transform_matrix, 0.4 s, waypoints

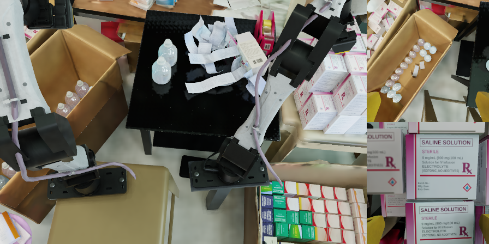R 307 -490 185, -12 -31 -94, -99 6 11, 92. L 280 231 321, 48 1 -88, 0 -100 -1, 94. Camera -248 -9 895, 42 -7 -91, -9 -100 4
right matrix: -0.027 -0.992 -0.120 0.307 -0.950 0.063 -0.306 -0.490 0.311 0.105 -0.944 0.185; gripper: 0.092
left matrix: 0.876 0.002 0.483 0.280 -0.002 -1.000 0.007 0.231 0.483 -0.007 -0.876 0.321; gripper: 0.094

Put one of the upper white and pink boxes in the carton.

right matrix: -0.034 -0.994 -0.108 0.309 -0.948 0.066 -0.312 -0.492 0.318 0.092 -0.944 0.179; gripper: 0.094
